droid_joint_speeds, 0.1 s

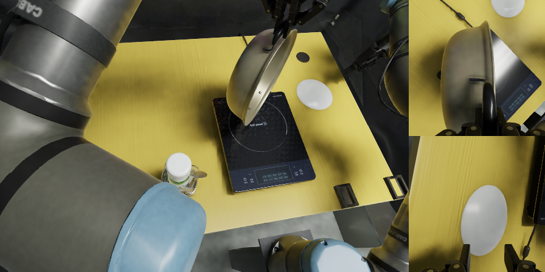R joints -124 -152 -34 -121 120 122, 584 -696 88, -19 71 -68, -18 66 73, 40. L joints -127 -124 -33 -112 82 7, 461 -256 419, -5 -14 -99, -69 -71 14, 16. Camera 85 2 762, 41 -15 -90, -17 -98 9

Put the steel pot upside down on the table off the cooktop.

[0.00, 0.00, 0.00, 0.00, 0.00, 0.00, 0.55, 0.27, 0.11, -0.27, 0.24, 0.07, 1.55, 1.00]
